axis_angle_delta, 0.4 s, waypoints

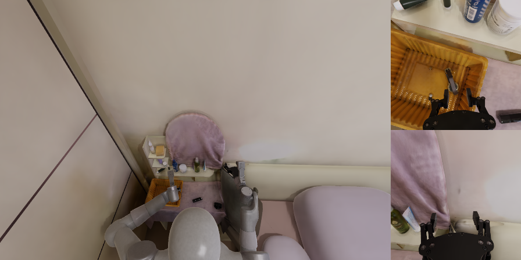R 566 -217 330, 96 16 -24, 16 -99 -1, 71. L 471 202 103, 48 14 -87, 31 -95 2, 35. Camera -48 -10 1288, 70 5 -71, 4 -100 -3

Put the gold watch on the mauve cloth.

left position: 1.8 2.5 -3.8; rotation: 0.18 -0.05 0.98 6.1; gripper: 3.6
